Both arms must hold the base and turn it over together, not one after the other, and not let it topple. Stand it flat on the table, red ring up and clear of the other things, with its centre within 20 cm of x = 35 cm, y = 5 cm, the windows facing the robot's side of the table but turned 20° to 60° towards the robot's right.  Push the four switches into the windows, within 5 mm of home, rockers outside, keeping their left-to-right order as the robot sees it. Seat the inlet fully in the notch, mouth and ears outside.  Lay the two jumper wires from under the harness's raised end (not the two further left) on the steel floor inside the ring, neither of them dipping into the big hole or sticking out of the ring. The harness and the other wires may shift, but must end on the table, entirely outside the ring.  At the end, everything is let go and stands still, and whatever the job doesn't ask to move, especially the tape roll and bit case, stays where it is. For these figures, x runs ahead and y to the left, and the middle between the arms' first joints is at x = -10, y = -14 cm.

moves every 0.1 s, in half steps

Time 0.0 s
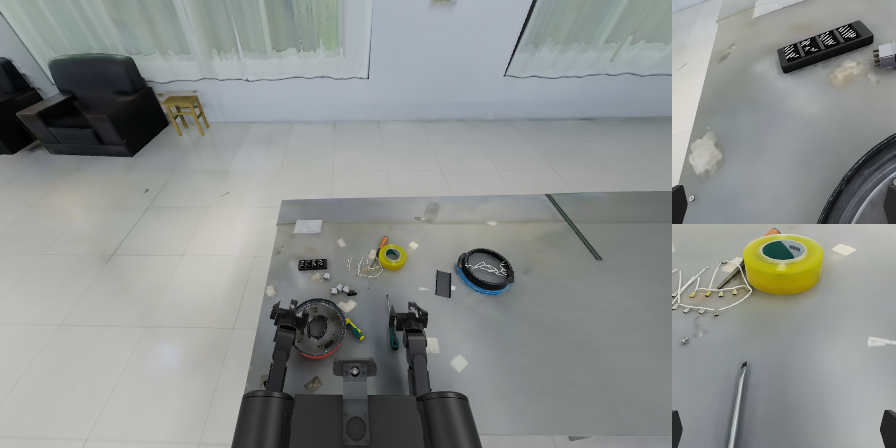C546 R562762383501537593600501498099e571773267 L445762387498538593595529490099e424770272

R488498496499490494460 L498488480508502509500
R470494489500476490460 L494474459515506517500
R453492478499458482460 L494460418523512532500
R441486468499446476473 L487442395533514545500
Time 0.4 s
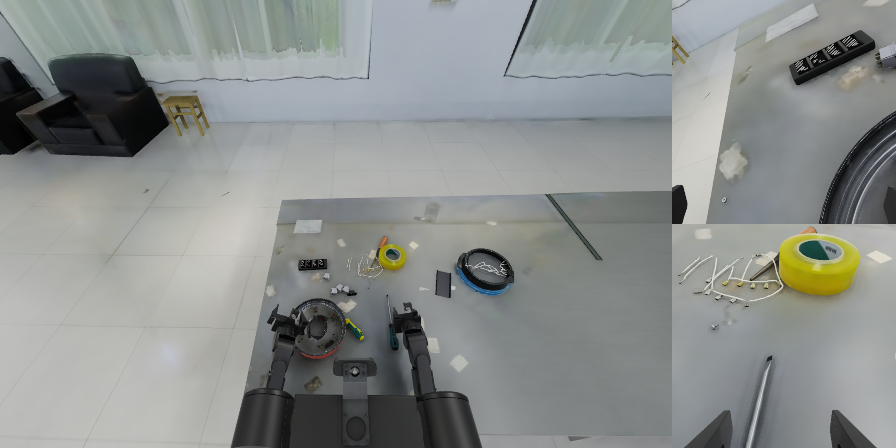C546 R556762382486539591598493518045e579771267 L443757378497525597588547491099e419767261

R436484462498442473489 L500450382535516546500
R433482465501440473500 L510464382536516544500
R432482466500440474500 L524498386532518541500
R434476470501440473500 L531524387530516542500
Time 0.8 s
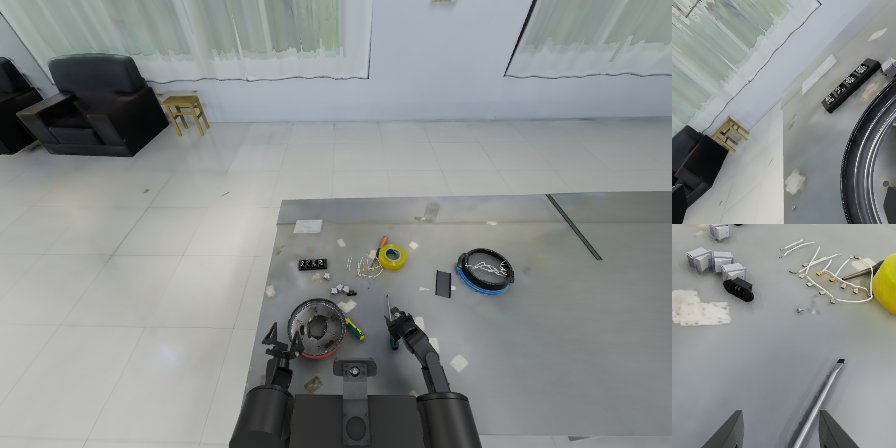C546 R543761375458546578580478556037e595764272 L446750355505495600565576501099e414757237

R434476470503440474500 L542552393527514540500
R434480468502440476500 L545578395524512540500
R437486467500442474500 L538580418513508528500
R438492469500442474500 L523568439507506521500
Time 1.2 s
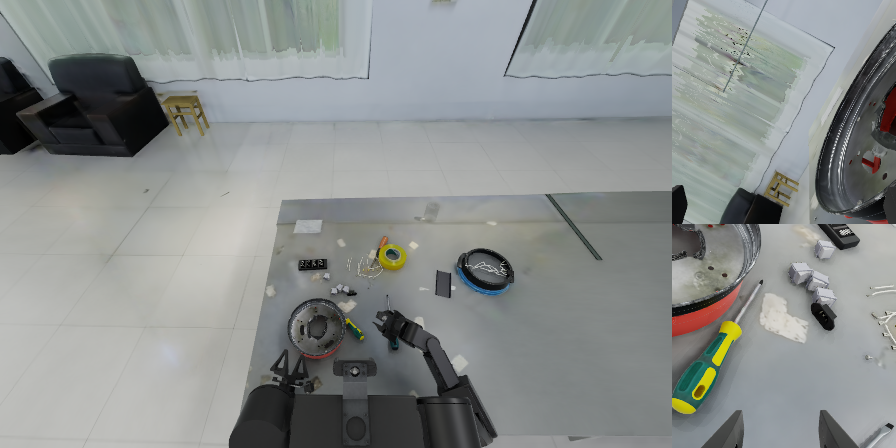C546 R529756368438555556545467583037e605757287 L454759336518478596543589512099e419751222

R440496470500442474500 L510532472505502509500
R443504472497442472500 L501518493
R443504472496442473500 L500504497
R443504475496444473500
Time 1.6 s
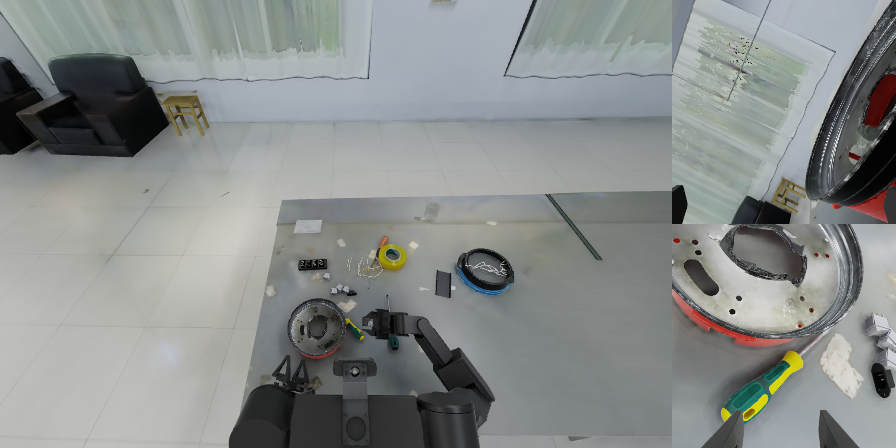C546 R517755362432568527501463593037e607748308 L455762334519478596541590513099e421751221

R443508472496444473500
R436506472497442475500
R428504471496442476500
R430504469496442476500
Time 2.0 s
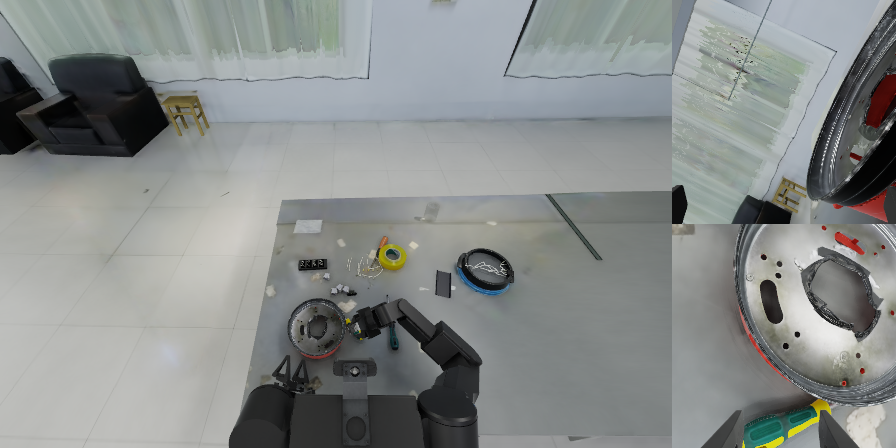C546 R507755356438579503463467587037e601738327 L455762334519477596541590514099e421751221

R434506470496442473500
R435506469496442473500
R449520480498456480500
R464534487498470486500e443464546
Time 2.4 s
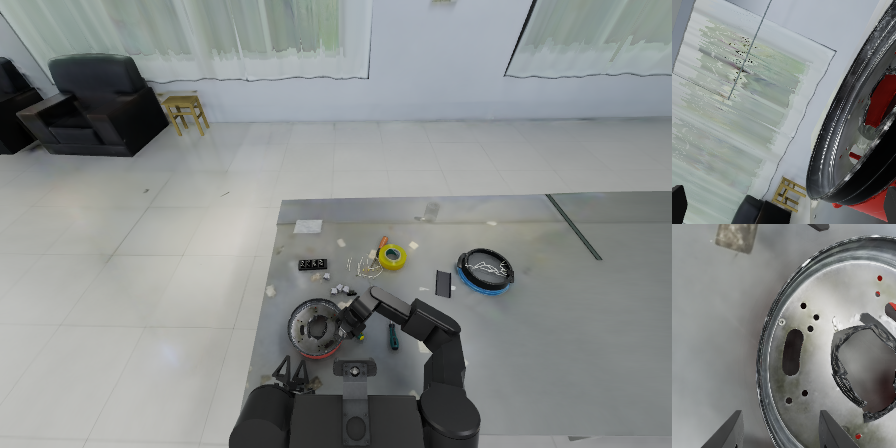C546 R495755351454587483429476566037e586725346 L455762334518477596541590513099e421751221

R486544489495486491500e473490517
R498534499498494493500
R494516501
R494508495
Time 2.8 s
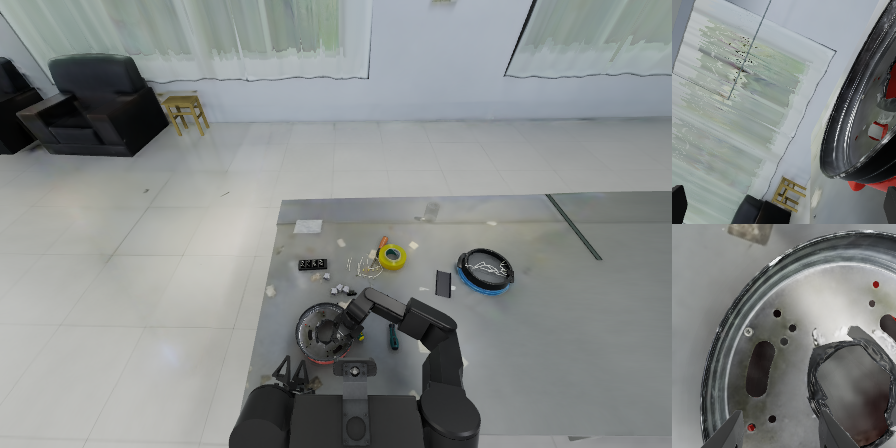C546 R494762350460589479424481563037e583724348 L455762334518477596541590513099e421751221

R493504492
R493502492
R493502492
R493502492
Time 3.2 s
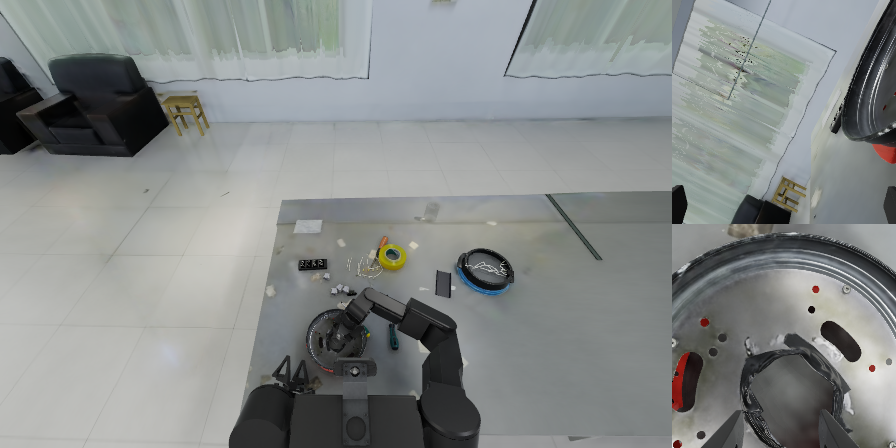C546 R494762350460589478424481562037e583725348 L455762334518477596541590513099e421751221

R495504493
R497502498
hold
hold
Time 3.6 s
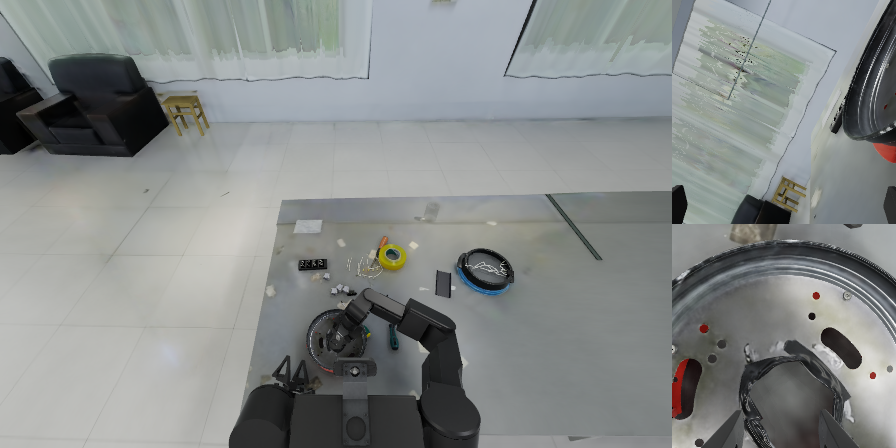C546 R493762349460589477424481562037e583725348 L455762334518477596541590513099e421750220

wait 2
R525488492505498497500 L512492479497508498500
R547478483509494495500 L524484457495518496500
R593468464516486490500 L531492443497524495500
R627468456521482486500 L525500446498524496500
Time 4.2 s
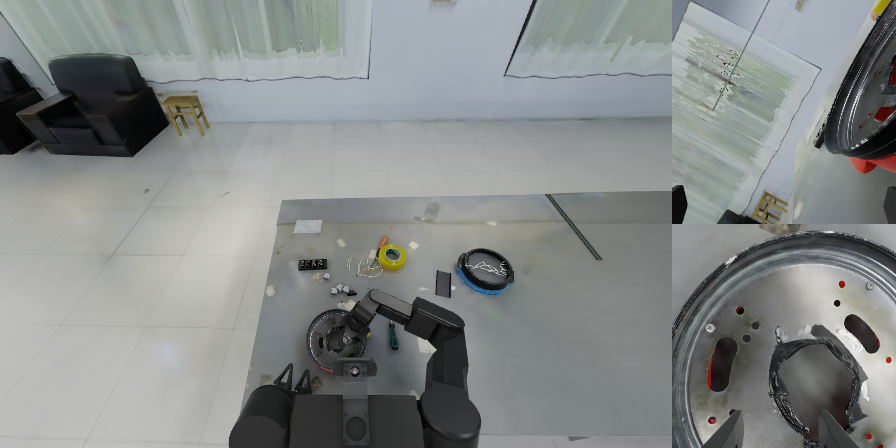C546 R500759347463591481422481559037e588721347 L459762327526479594546589507099e418746216

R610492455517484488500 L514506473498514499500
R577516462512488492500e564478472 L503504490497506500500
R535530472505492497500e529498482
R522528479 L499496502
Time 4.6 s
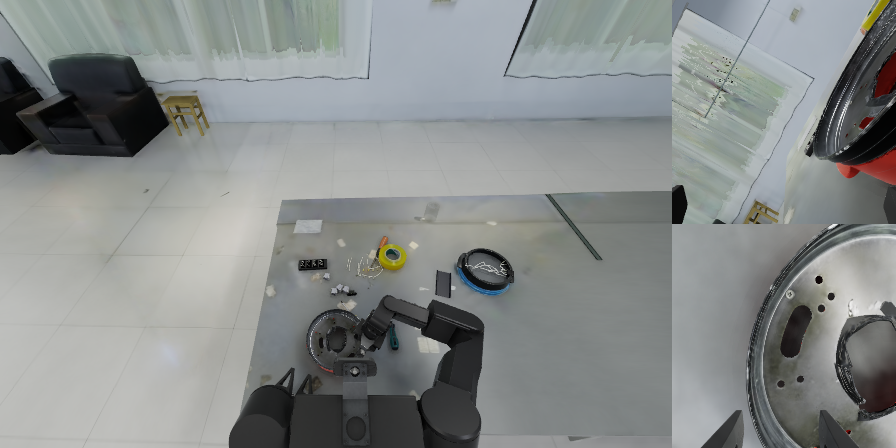C546 R515760342469594487416479551037e600716343 L461763323530480593548588504099e416744215

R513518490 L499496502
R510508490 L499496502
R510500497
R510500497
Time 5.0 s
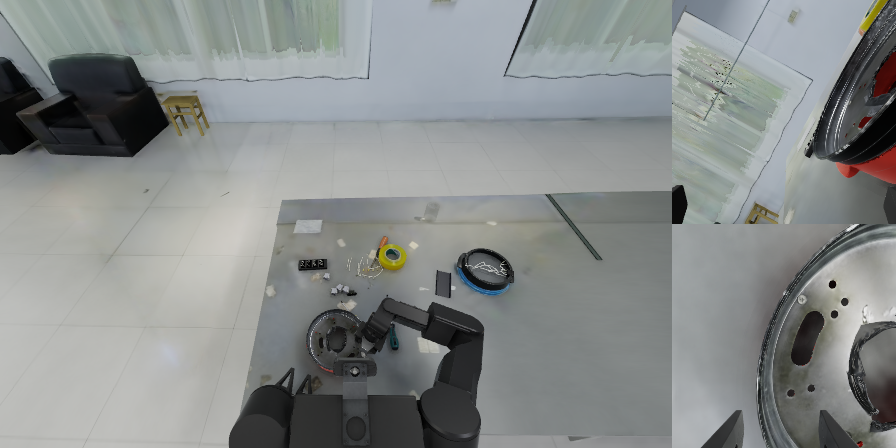C546 R515762341470594486416480550037e600717342 L461763323531480593547588503099e415744216

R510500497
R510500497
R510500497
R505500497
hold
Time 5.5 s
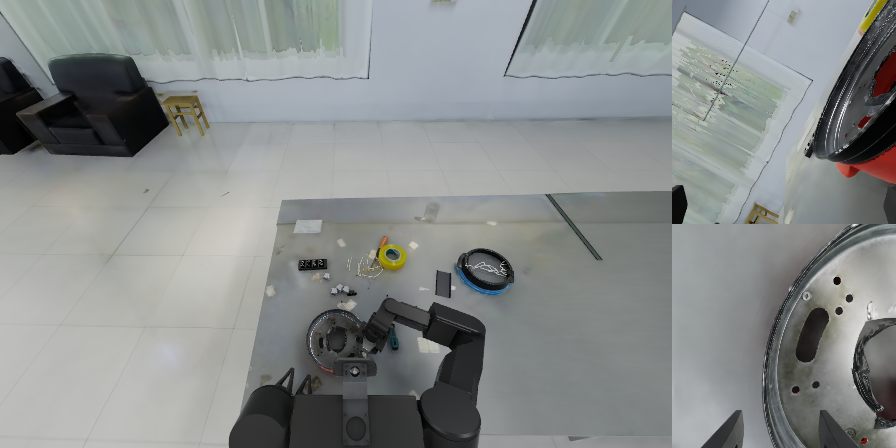C546 R516762341470594487416481551037e601717342 L461763323532480593547588503099e415743216

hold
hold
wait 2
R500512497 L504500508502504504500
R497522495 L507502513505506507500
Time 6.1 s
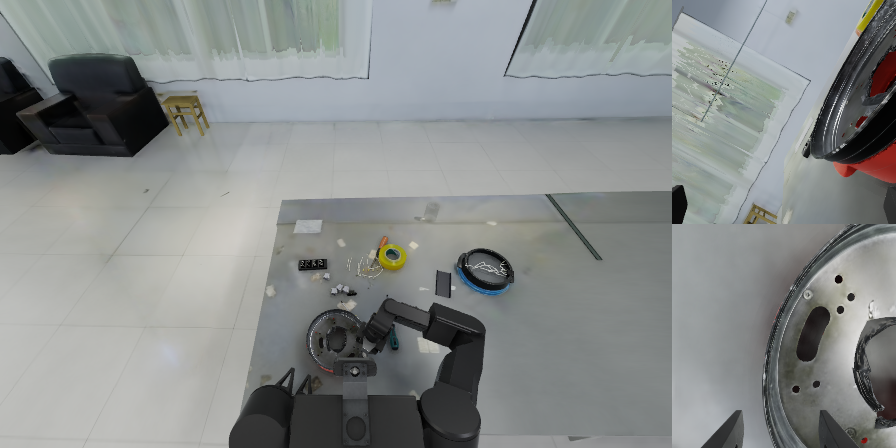C546 R516763341470595488416480550037e601717342 L461763323532481593547588502099e415743216

R492538488 L508502522508508506500
R487544490e488528493 L510504523508510506500
R485542493e488522496 L504508514503506505500
R490534497 L502508504
